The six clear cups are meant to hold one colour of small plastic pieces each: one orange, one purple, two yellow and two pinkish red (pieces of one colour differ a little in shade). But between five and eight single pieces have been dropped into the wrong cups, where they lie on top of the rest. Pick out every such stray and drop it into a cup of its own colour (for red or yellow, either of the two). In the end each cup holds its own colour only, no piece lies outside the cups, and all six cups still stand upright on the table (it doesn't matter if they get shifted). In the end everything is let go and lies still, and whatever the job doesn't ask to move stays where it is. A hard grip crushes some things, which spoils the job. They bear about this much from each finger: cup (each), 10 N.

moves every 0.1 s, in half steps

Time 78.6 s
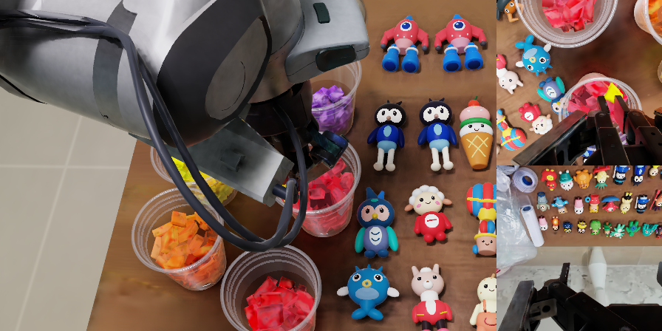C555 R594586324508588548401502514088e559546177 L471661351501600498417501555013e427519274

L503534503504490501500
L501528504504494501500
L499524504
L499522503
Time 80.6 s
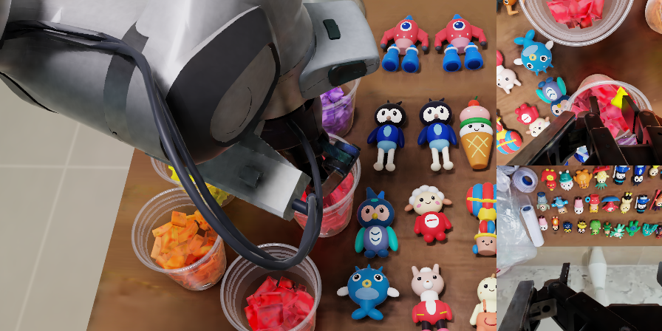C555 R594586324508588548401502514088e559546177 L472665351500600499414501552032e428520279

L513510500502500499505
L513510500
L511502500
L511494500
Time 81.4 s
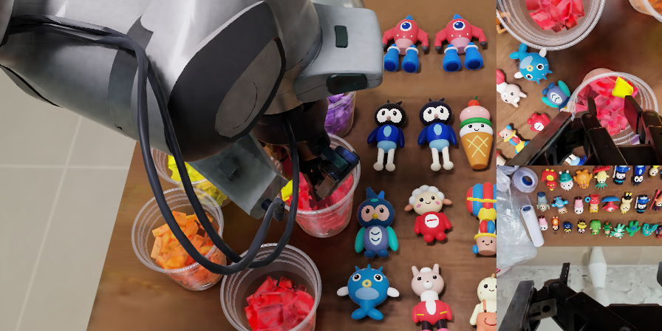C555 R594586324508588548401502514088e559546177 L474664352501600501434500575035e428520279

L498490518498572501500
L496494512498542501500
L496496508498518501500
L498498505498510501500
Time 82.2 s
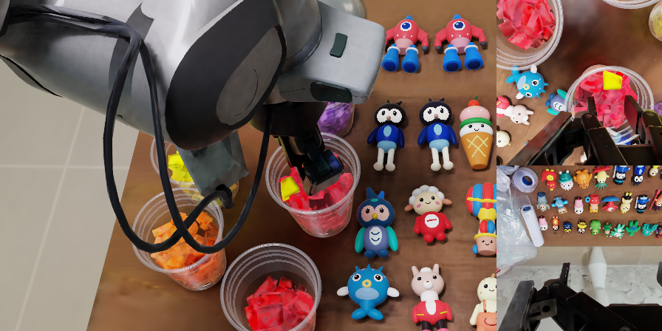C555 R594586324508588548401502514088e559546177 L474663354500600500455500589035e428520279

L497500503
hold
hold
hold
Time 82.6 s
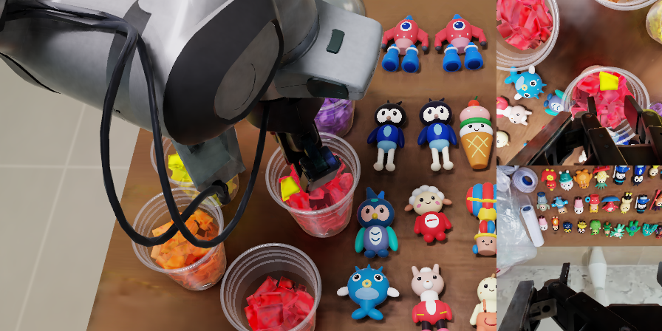C555 R594586324508588548401502514088e559546177 L473663354500600500455500589035e427520279

hold
hold
L499502496500470500478
L494502494500440500478
L490502491500412500479
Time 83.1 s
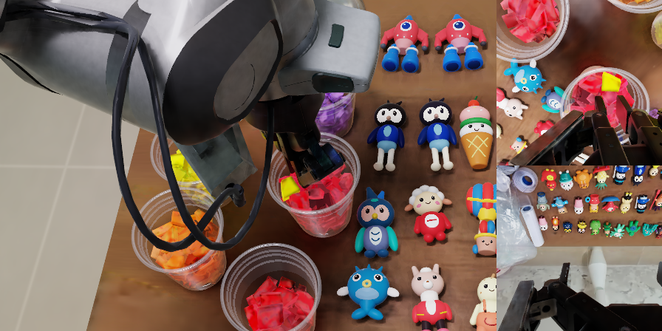C555 R594586324508588548401502514088e559546177 L473663354500600500441500581015e427520279

L489504487500398500494
L486506486500400500500
L486510486500406500500
L488510490500436500500
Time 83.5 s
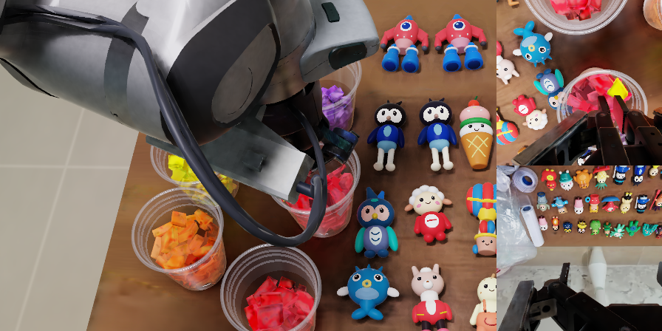C555 R594586324508588548401502514088e559546177 L473664353500600499411501545012e427520279

L490510491502462499500
L494510494502482499500
L494510496503488501500
L496508495504492501500
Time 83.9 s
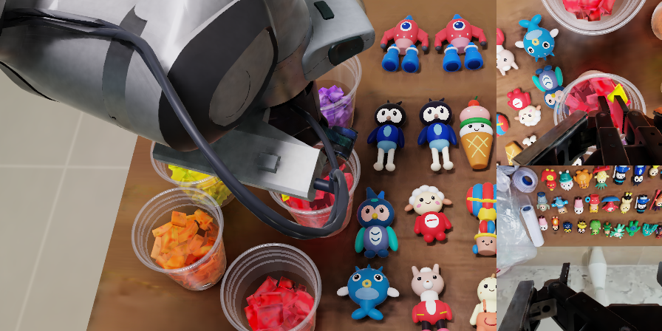C555 R594586324508588548401502514088e559546177 L472664352500600498407501536012e427520279

L497508497504494501500
L497508499504496501500
L496510499504496501500
L496512499504496501500
L496514499506496500500
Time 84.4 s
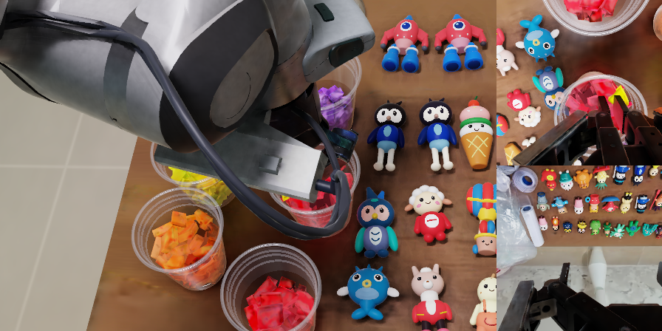C555 R594586324508588548401502514088e559546177 L472665352500600498407501536012e427521280

L496512499504496501500
L495512498504496501500
L495512498504496501500
L495512498504496501500
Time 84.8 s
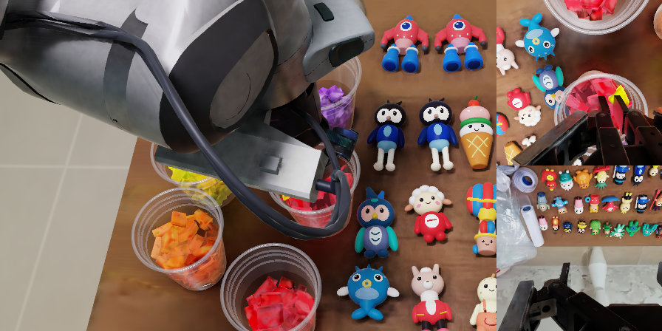C555 R594586324508588548401502514088e559546177 L472665352501600498407501536012e427521280

L495512498504496501500
L494512496
L495512493
L495512493
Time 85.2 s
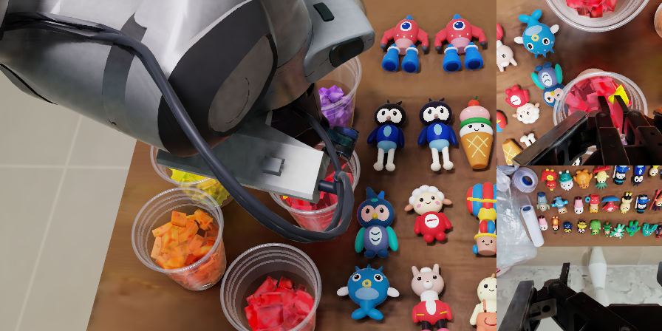C555 R594586324508588548401502514088e559546177 L472665353501600500406501534012e427521280

L495512493
L495512493
L495512491
L495512491
L495512491
L495512491
L495512491
L498510494
L501508497
L505508496500500500505
L508508497500500500505
L510508498500500500510
L512510498500498500506
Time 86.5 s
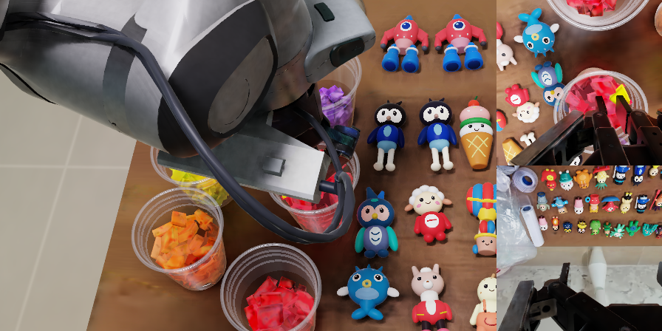C555 R594586324508588548401502514088e559546177 L472665353501600500406501534020e427521280

L514510497500498500510
L515510499500500500505
L515510499498500501509
L513508500498500501505
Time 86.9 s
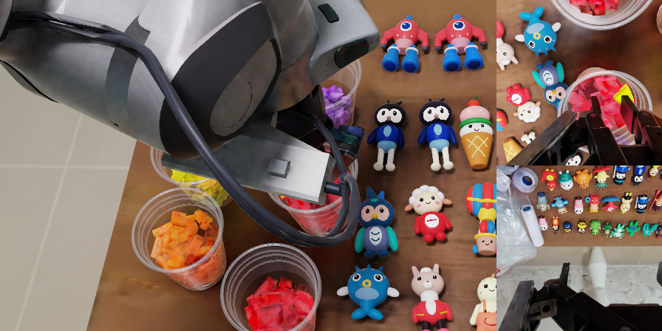C555 R594586324508588548401502514088e559546177 L473665353500600501406500534027e427521280

L513508500498500501505
L511508500
L510508498
L510508498
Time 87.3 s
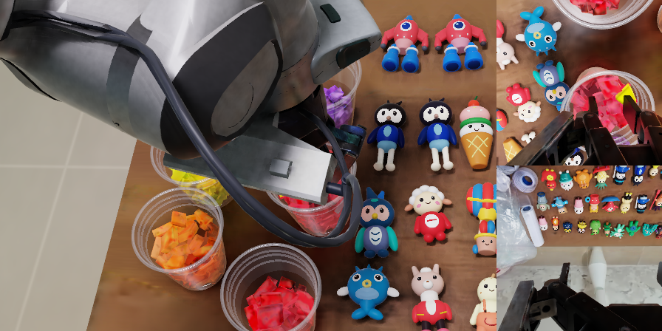C555 R594586324508588548401502514088e559546177 L473665353500600501406500534032e427521280

L510508498
L510508498
L510508498
L508508499
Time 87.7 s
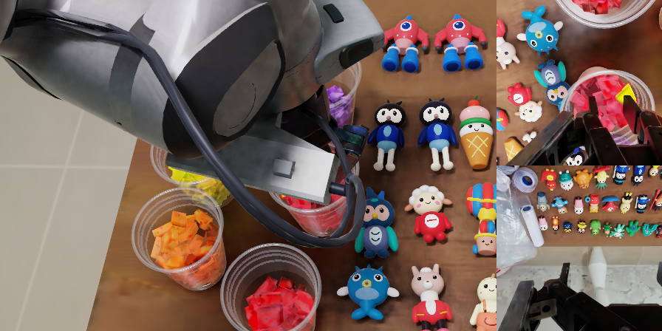C555 R594586324508588548401502514088e559546177 L474665353500600501406500534032e428521281

L506508500
L506508500
L506508500
L506508500
L506508500
L506508500
L506508500
L506508498
L506508498
L506508500
L507508502
L507508502
L507508502
L508508504
L506508504
L506508506
L506508506
L506508506
L506508504
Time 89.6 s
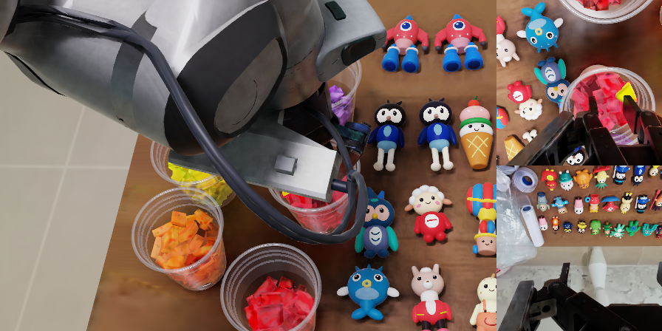C555 R594586324508588548401502514088e559546177 L474665354500600501406500534032e428521281

L506508504
L506508504
L506508504
L506508504
L506508504
L506508504
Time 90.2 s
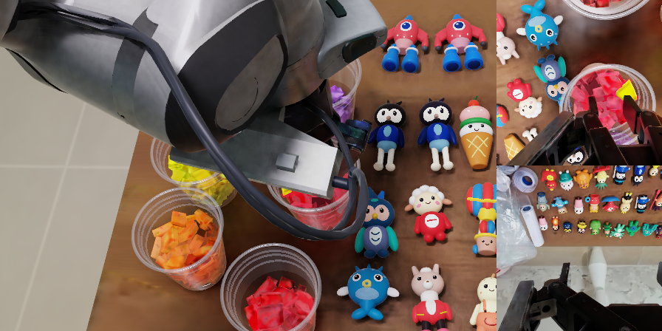C555 R594586324508588548401502514088e559546177 L474665355500600501406500534032e428521282

L506508504
L506508504
L506508504
L506508504
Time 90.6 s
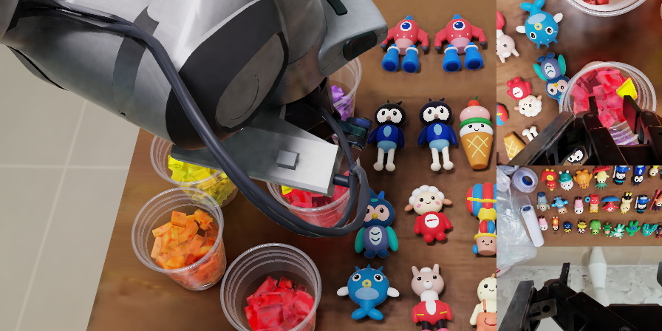C555 R594586324508588548401502514088e559546177 L475665355500600501406500534032e428521282

L505500502
L505490502
L504482501498528501494
L503474503498556501494
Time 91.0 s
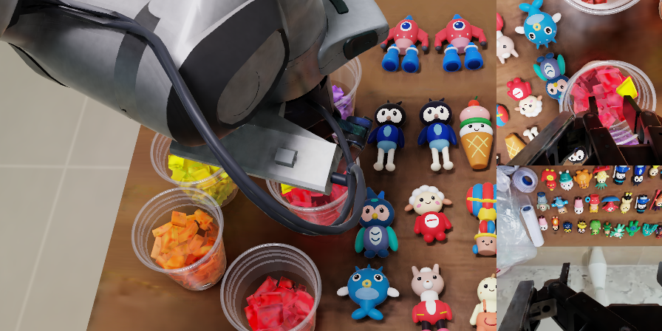C555 R594586324508588548401502514088e559546177 L475665356500600501408500540029e428521283

L503476501498596501494
L503478501498624501500
L504478499497638499500
L504478499497640499500
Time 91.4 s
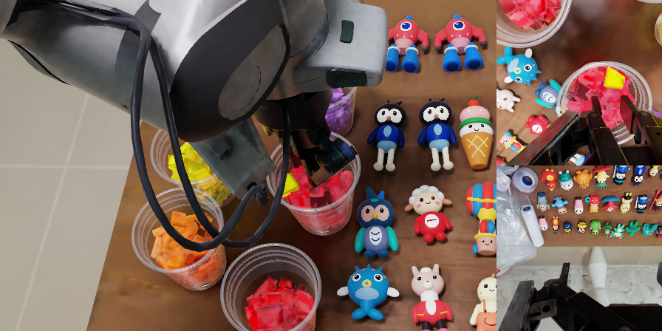C555 R594586324508588548401502514088e559546177 L475665356500600501447499585026e428521283

L504478499497600499500
L504478499497558499500
L504478499498524501500
L504480499497510499500
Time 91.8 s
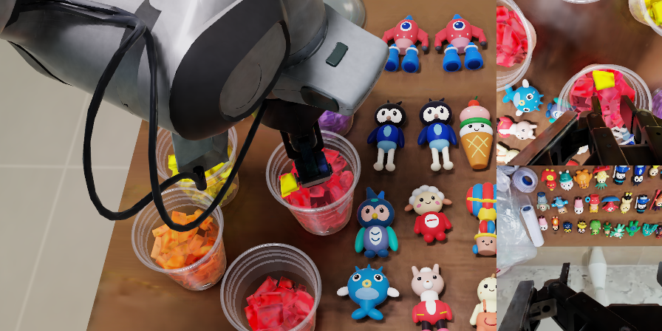C555 R594586324508588548401502514088e559546177 L475665356500600500477500597026e428521283

L504480499
L504480499
L504480499
L500484500
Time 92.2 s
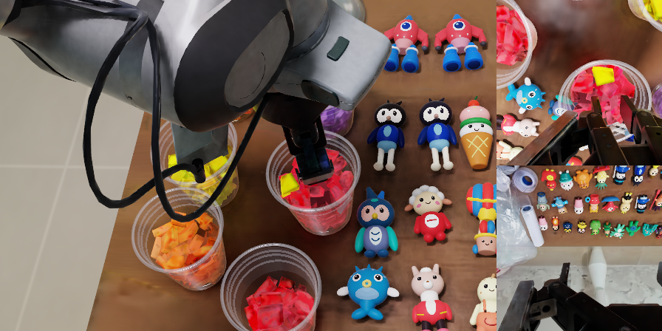C555 R594586324508588548401502514088e559546177 L476664356501600499479501598026e428521282

L497486499
L495492498
L495496498
L495500498
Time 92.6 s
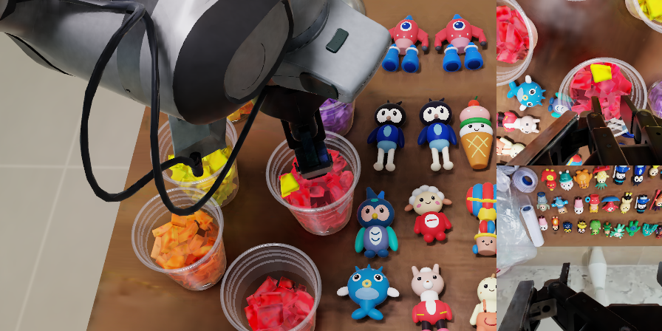C555 R594586324508588548401502514088e559546177 L476662356501600499479501598026e428521281

L496504495
L496504495
L497504497
L499502498
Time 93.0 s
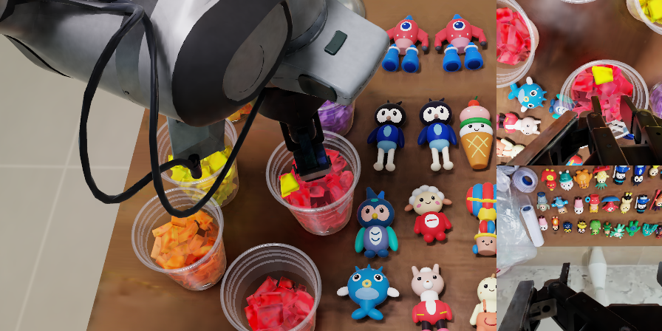C555 R594586324508588548401502514088e559546177 L475662356500600499479501598026e427521281

L500502500
hold
hold
L490500497502486499473
L481500494503472501473
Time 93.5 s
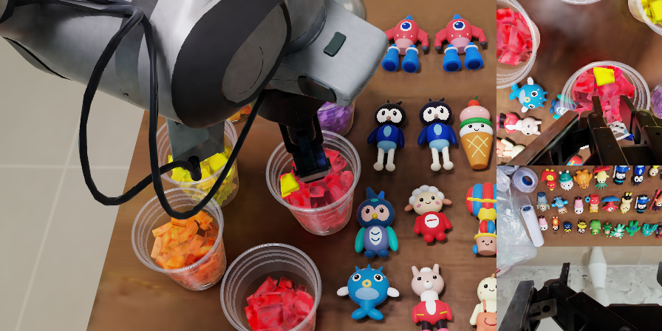C555 R594586324508588548401502514088e559546177 L475662356500600498478502598025e427521281

L476502492503462501475
L474502492503458501490
L481504494503468501500
L486506497502478499500
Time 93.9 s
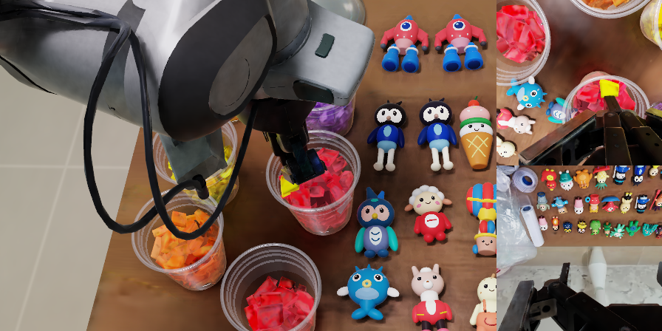C555 R594586324508588548401502514088e559546177 L472663354500600499462501592000e427520279

L492506501502488499500
L494508502502492499500
L495506504502494499500
L498506505502494499500
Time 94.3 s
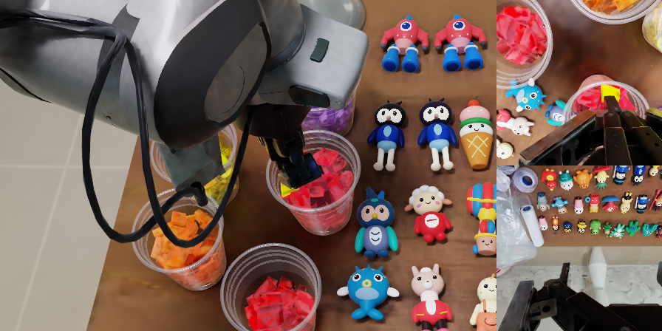C555 R594586324508588548401502514088e559546177 L471664353500600499460501592000e427520279

L499506504502494499500
L499506504502494499500
L499508504
L499510504
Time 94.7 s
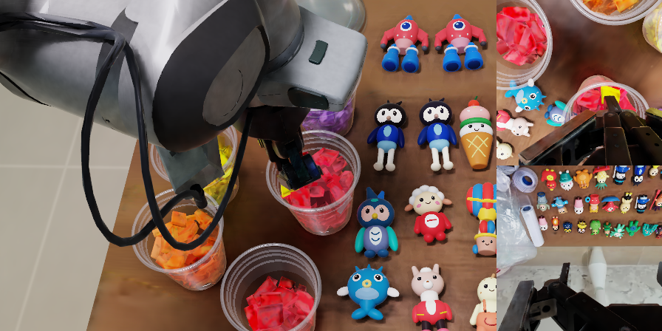C555 R594586324508588548401502514088e559546177 L470664353501600499460501592000e427520279

L502510506
L502512506
L505512507
L505512509
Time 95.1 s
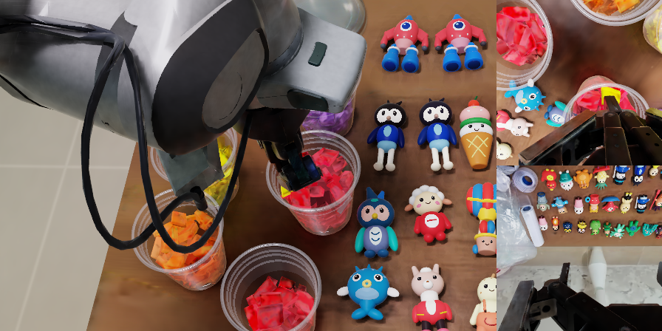C555 R594586324508588548401502514088e559546177 L470664353501600500459501591000e427520279

L508512510
L510512509
L510512511
L513512512
L516512514
L516512514
L518512515
L521512516
L521512518
L523512517
L524512519
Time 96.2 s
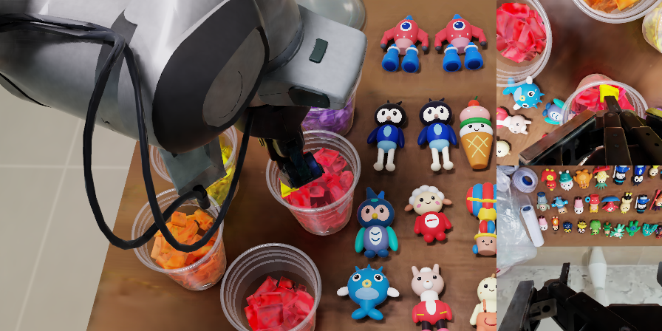C555 R594586324508588548401502514088e559546177 L471664354501600500458500591000e427520279

L526514518
L528514518
L527516516
L527516516
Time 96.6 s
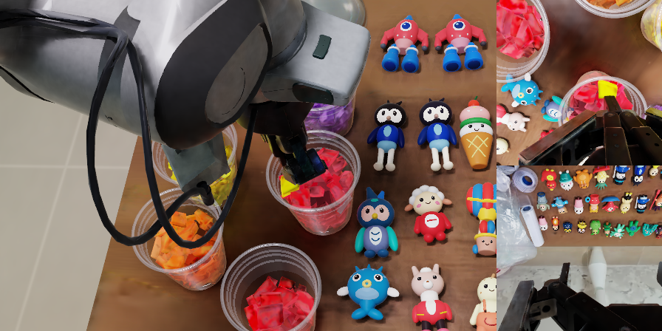C555 R594586324508588548401502514088e559546177 L471664355501600501458500591000e427520279

L527516516
L524512515
L521510512
L519506510
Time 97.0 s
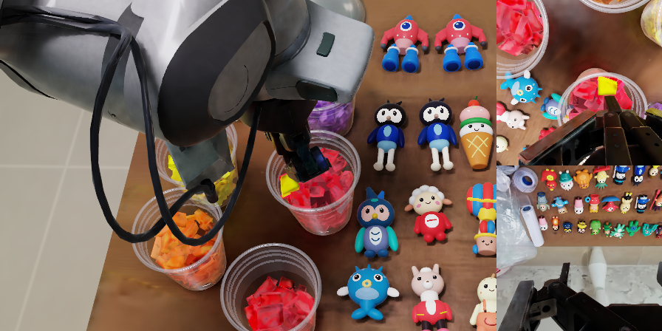C555 R594586324508588548401502514088e559546177 L472664355501600501458500591000e427520280

L519502510
L524496513499498503528
L528490513499498503528
L533492514497498503527
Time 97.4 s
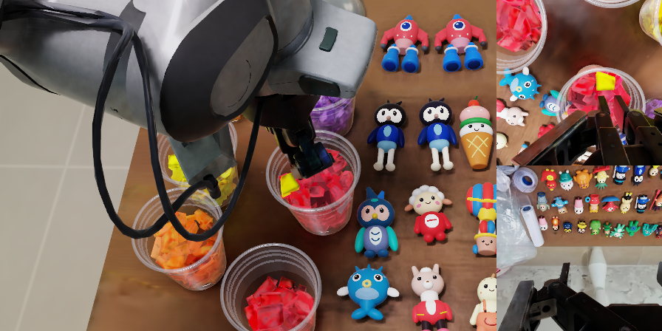C555 R594586324508588548401502514088e559546177 L473663356502600501458500591013e427520280

L534494513497498503515
L527498511
L522504509
L515508507
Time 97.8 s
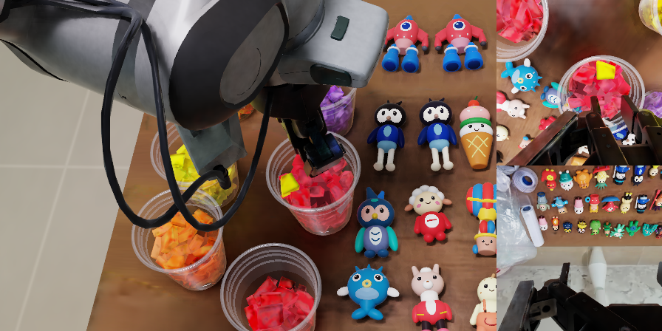C555 R594586324508588548401502514088e559546177 L476661357502600501458500591028e427520280

L515508505
L515508505
L513508506
L513508508
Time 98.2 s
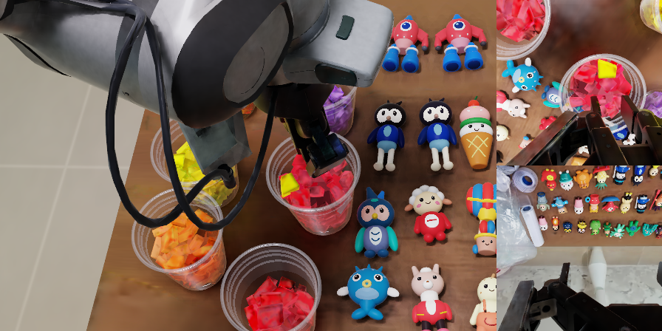C555 R594586324508588548401502514088e559546177 L476661357501600501458500591028e428521280

L512510509
L505508507
L499506504
L497502503
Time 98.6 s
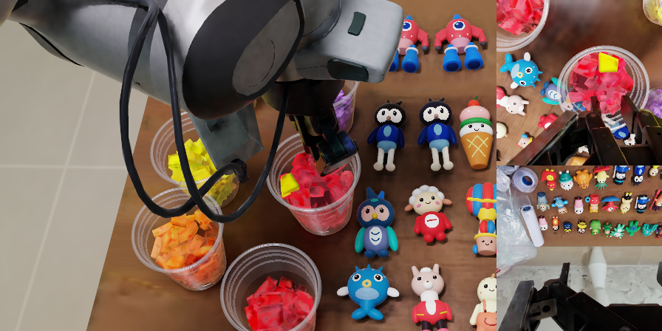C555 R594586324508588548401502514088e559546177 L478662357500600499457501590028e428521283

L496498499
L497496499
L499494498
L497494499
L497494499
L496494499
L496494499
L496496499
L496496499
L497496499
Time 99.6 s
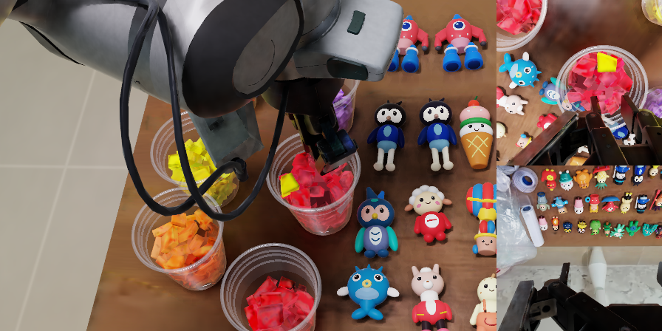C555 R594586324508588548401502514088e559546177 L478663358500600499457501590028e428522283

L497498497
L497500497
L496500495
L496502495
L496502495
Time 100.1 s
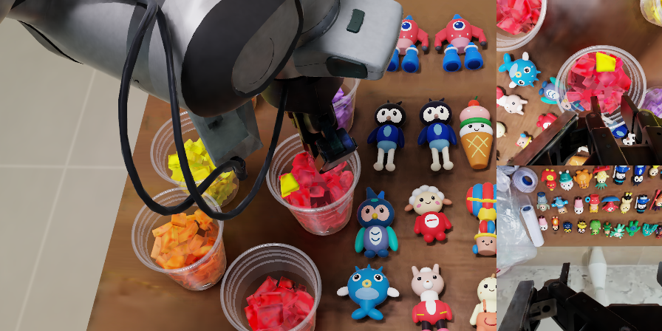C555 R594586324508588548401502514088e559546177 L478662358500600500457500590028e428521283

L497502497
hold
hold
hold
hold
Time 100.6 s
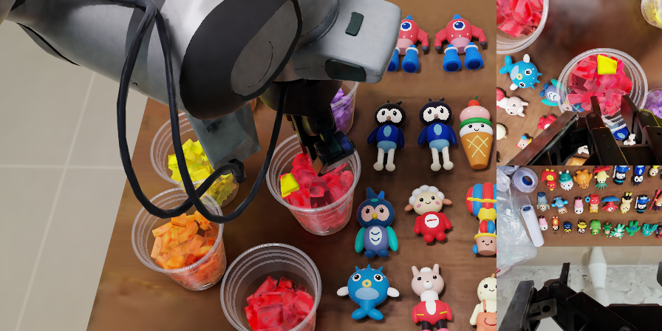C555 R594586324508588548401502514088e559546177 L477662357500600500457500590028e428521283

L492500496500496500472
L484500491500492500472
L469502484500492500472
L460502478499494498488
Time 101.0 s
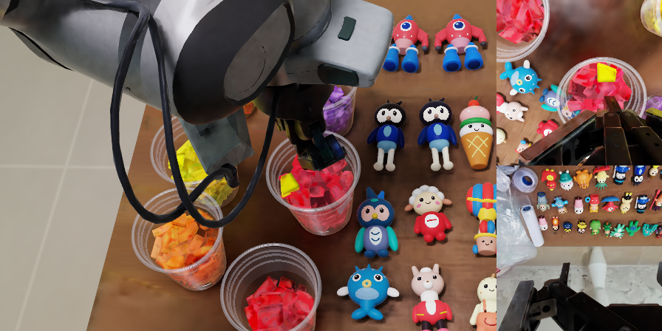C555 R594586324508588548401502514088e559546177 L474663356499600499456500590000e428521281

L462502478
L468502482
L481504490
L493506498
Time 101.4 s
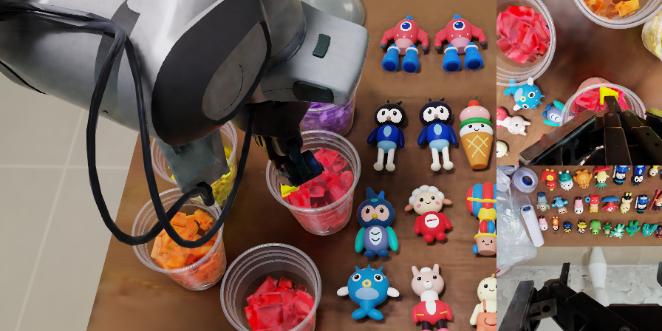C555 R594586324508588548401502514088e559546177 L469663353498600499455500589000e427520278

L501508502
L506510504
L506514504
L506516506
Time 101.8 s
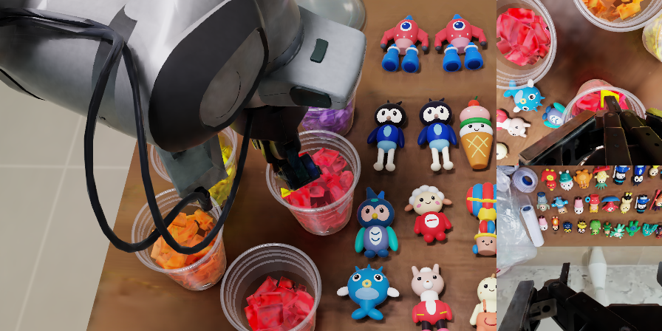C555 R594586324508588548401502514088e559546177 L469663353498600499455500589000e427520278

L506520506
L506522506
L507520508
L510520509
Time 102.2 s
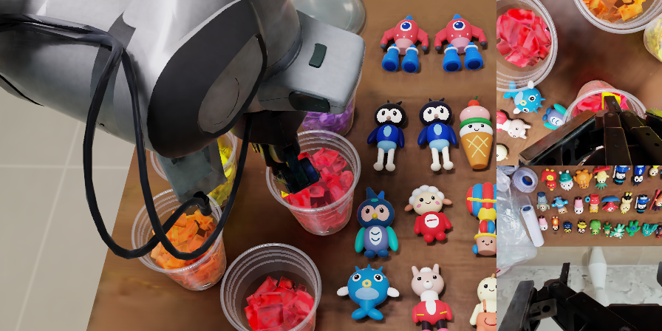C555 R594586324508588548401502514088e559546177 L469664352498600500455499589000e427520278

L513518512
L516518514
L519518517
L519518519
L522518520
L525518521
L528516524
L530516525
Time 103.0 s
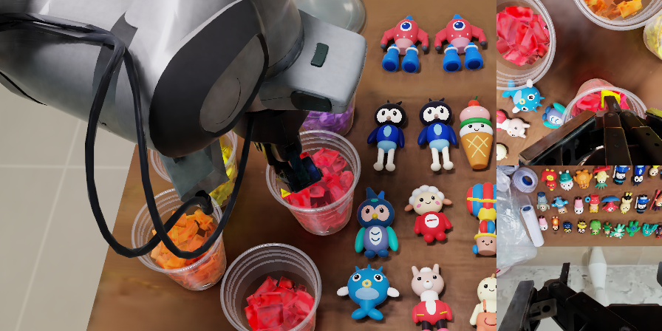C555 R594586324508588548401502514088e559546177 L470664353499600500456499590000e427520278

L530516523
L529516521
L528516520
L528516518
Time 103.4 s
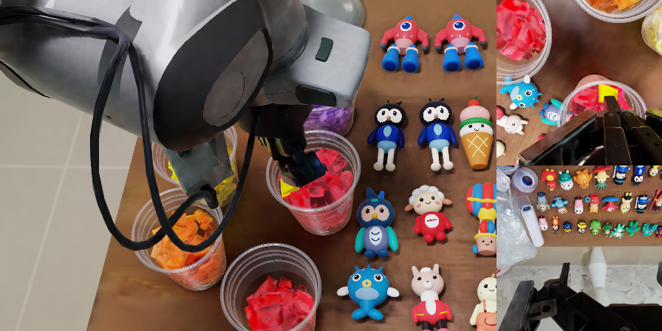C555 R594586324508588548401502514088e559546177 L471664354499600500456499590000e427520280

L525516516
L524516515
L524516515
L524516513
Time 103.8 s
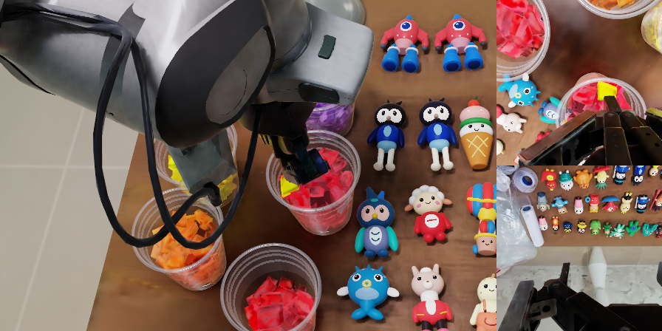C555 R594586324508588548401502514088e559546177 L471665355499600500455499589000e427521281

L521516512
L517514507
L512508504
L504502501
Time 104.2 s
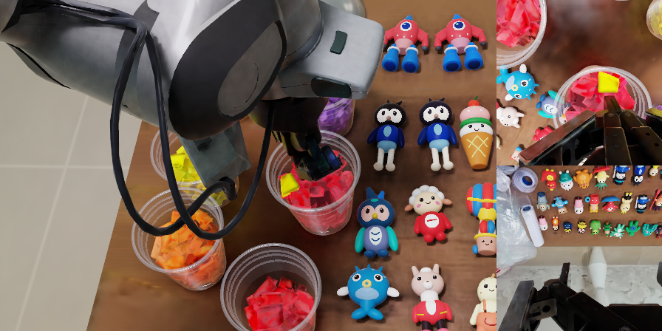C555 R594586324508588548401502514088e559546177 L474667357501600499455501589000e427522285

hold
L497496497
L494496496
L494496496
L492496496
L492496496
L492496496
L492496496
L492496496
L493496498
L495496498
L496496499
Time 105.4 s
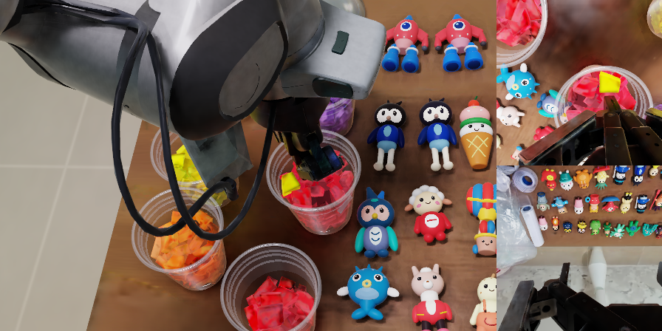C555 R594586324508588548401502514088e559546177 L474667356501600499455501589000e427522285

L496498499
hold
hold
hold
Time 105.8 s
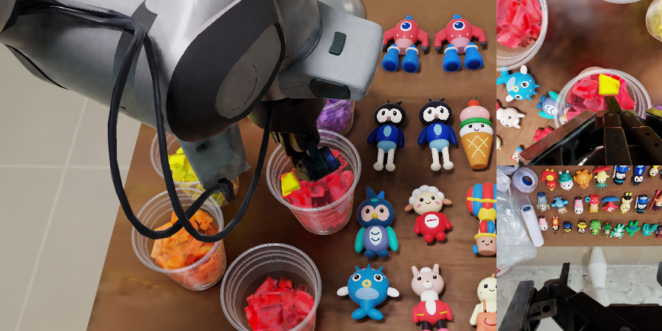C555 R594586324508588548401502514088e559546177 L473666356500600499455501589000e427522284

hold
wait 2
L501500504500498500524
L500500506500498500524
L498500505500498500523
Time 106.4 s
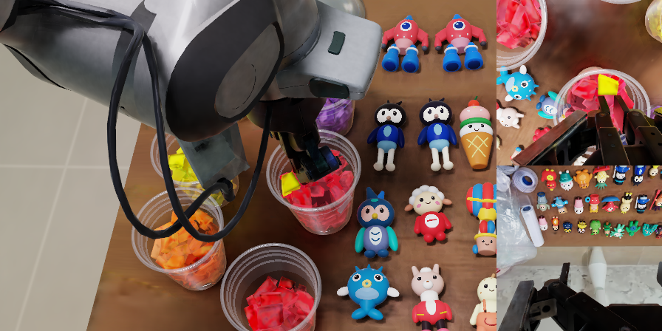C555 R594586324508588548401502514088e559546177 L473666356500600499454501589018e427522284

L496500506500498500511
L495500504
L497500503
L498500501
